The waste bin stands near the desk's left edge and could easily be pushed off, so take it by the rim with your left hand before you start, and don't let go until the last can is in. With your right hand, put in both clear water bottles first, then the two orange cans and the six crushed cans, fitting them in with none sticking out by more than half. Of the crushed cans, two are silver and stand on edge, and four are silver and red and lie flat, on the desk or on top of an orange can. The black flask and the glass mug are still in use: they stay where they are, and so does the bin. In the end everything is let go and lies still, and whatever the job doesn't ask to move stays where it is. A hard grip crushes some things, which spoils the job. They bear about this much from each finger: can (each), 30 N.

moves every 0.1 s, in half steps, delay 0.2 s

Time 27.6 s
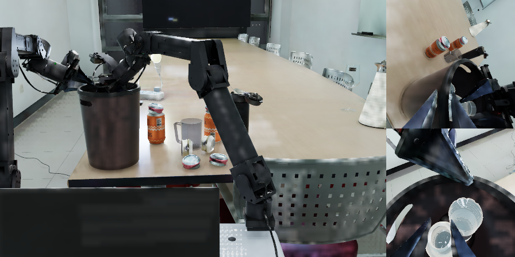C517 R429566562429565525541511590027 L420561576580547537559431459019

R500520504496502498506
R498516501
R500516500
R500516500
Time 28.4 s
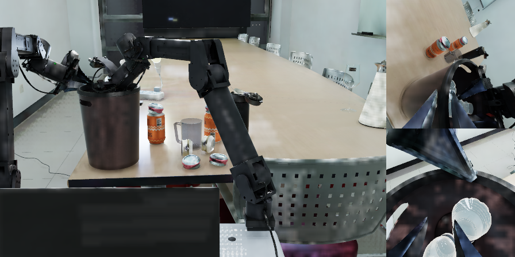C517 R428569562429565525541511590037 L420561576580547537559431459019

hold
hold
R511466498
R520436495502500503500
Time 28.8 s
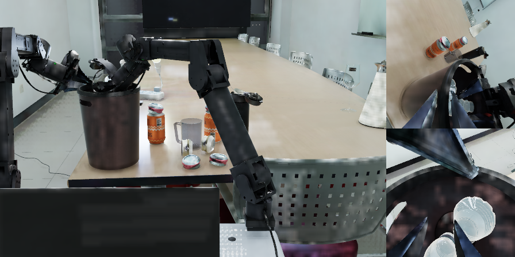C517 R428570562429566525542511590037 L420561576580547537559431459019

R535420500504502507500
R544420504504504507500
R556432525504510507500
R565450543505514504500
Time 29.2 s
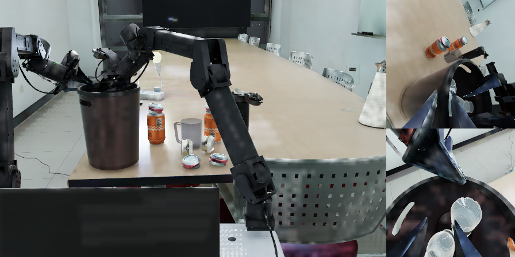C517 R433561563429565527543511589037 L420561576580547537559431459019

R583470565505522501517
R594480577507526500517
R603492583508530498527
R601496584508530498519
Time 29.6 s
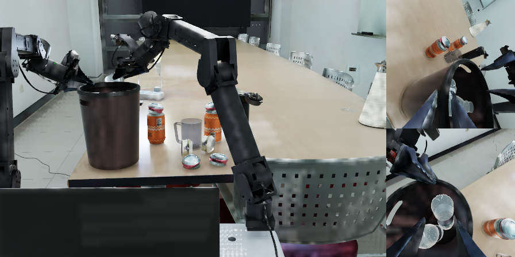C517 R446553574431563537554509584048 L420561576580547537559431459019

R589518575507530496522
R576538569507530496514
R559566560504534495507
R549576555506536494500
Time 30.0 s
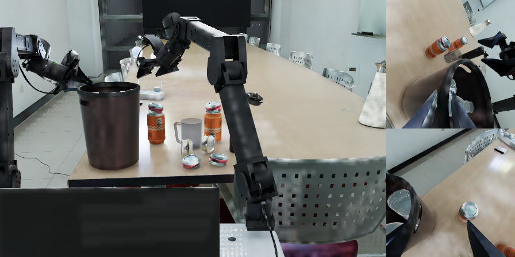C517 R466557589443564552570505571080 L420561576580547537559431459019

R527572545506534494500
R511566538505532497500
R496546533504520500500
R490540529502512499500
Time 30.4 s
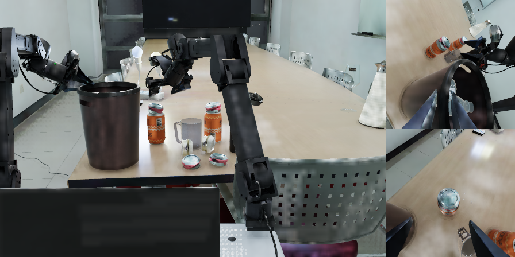C517 R475573598460567563584500554083 L420561576580547537559431459019

R492518518503506501500
R496498509
R496488505
R498490504
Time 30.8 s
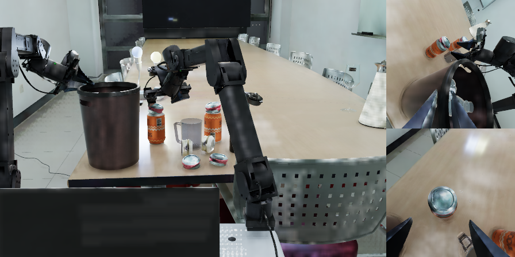C517 R474581601465567565588500548083 L420561576580547537559431459019

R498492501
R498492501
R498492501
R500494500
R500496500
